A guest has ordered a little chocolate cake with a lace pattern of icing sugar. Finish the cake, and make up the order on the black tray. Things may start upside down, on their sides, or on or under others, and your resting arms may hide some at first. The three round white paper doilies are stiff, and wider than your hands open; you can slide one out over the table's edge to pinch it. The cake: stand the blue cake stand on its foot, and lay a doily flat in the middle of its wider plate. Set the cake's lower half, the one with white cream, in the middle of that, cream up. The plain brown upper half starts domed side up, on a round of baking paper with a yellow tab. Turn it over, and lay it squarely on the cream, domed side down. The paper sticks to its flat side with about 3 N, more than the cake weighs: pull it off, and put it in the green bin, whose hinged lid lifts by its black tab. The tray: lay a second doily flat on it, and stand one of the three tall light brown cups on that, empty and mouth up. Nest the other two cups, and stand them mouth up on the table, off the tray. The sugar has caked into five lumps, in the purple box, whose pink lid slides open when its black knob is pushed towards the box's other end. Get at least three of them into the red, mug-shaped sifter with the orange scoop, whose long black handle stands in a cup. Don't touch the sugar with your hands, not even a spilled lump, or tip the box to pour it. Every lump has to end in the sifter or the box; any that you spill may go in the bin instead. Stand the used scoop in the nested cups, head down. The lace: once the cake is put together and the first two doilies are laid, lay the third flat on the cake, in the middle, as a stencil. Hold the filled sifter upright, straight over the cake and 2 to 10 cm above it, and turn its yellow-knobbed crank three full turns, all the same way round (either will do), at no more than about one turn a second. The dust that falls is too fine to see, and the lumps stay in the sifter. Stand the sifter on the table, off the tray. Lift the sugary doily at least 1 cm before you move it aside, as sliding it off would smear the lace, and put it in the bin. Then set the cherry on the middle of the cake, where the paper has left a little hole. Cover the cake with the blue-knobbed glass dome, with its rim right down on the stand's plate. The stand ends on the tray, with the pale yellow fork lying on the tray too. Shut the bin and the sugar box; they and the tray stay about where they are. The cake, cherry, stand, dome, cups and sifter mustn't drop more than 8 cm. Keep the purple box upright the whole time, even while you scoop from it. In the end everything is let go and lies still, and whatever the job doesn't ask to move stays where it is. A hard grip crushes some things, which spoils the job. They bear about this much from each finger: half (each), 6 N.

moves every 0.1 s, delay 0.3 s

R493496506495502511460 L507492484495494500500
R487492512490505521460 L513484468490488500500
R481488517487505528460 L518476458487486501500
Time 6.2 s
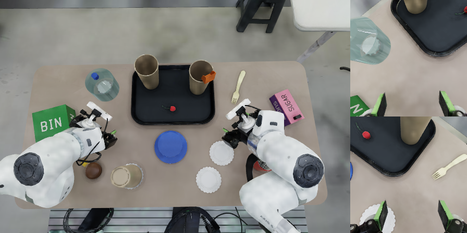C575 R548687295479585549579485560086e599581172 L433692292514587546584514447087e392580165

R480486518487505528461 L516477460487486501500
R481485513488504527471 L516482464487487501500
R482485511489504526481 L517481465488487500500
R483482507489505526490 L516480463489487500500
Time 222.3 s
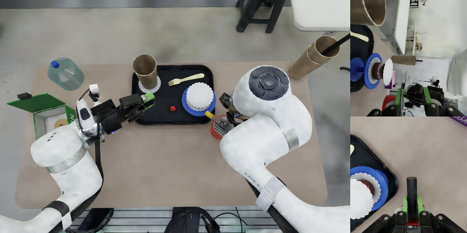C575 R541674304506599513588501452017e588584191 L489656308589506546504400506036e399582188

R465483538499467500490 L507502501
R464482537499467500490 L497502498
R464482536499468500490 L498502499
R467483535499471501490 L500504499
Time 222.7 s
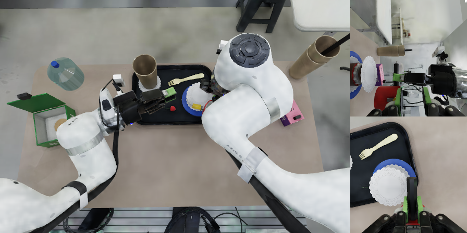C575 R528668318501599515600500493017e584588204 L497654310592499540499400499036e402584196

R470486533499473501490 L500503500
R484492518499485500490 L500501500
R495496506499496500490
R501498498
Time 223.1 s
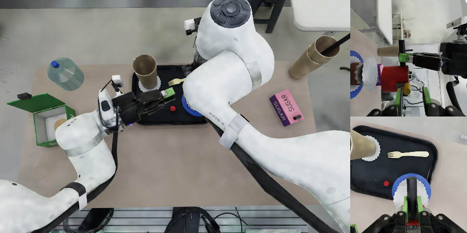C575 R515662332494599513593501537017e579596217 L497655309592500540500400500036e402584196

R500498498
hold
hold
hold
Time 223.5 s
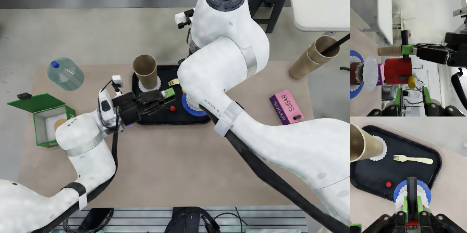C575 R514661333494599512592501540017e577600221 L497655309592500540500400500036e402584196

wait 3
L514500504
L528500508
L533501512
L525502512
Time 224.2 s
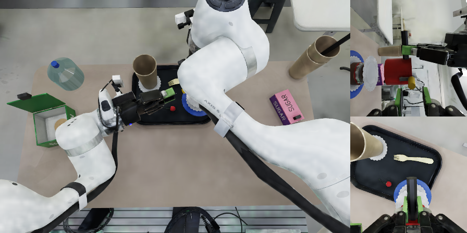C575 R514661333494599512592501540017e577600221 L500655310592500539500400500036e403585198

L510500507
L503500502
hold
hold
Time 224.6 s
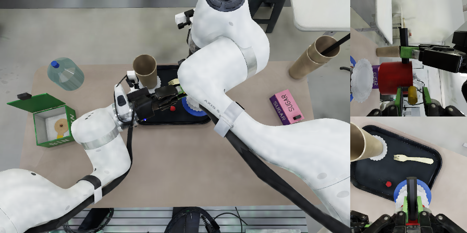C575 R514661333494599512592501540017e577600221 L508655314592500539500400500036e406587201

hold
L499499500500499500464
L499499500500499500464
L500500500500499500467
L500501500500500500477
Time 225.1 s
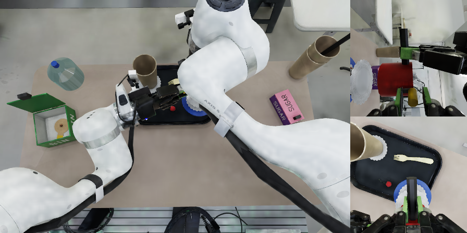C575 R514661333494599512592501540017e577600221 L508655314592500540500400500028e406587202

L503501494500500500484
L505503488500500500485
L507510483500500500485
L507515483
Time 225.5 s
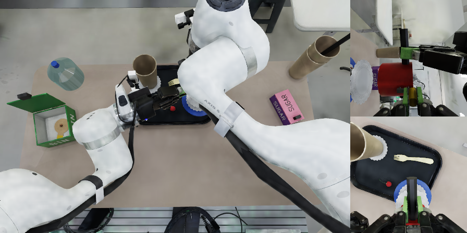C575 R514661333494599512592501540017e577600221 L509655312592500540500400500016e406587201

L504520492
L501523499
L497522509
L494518516
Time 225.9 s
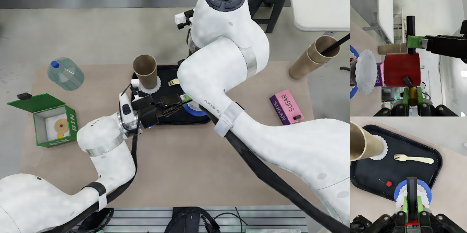C575 R513661333494599511591501540017e577600221 L510661308591500541500400500016e406587202

L492508521
L491500523
L492489520
L493482516
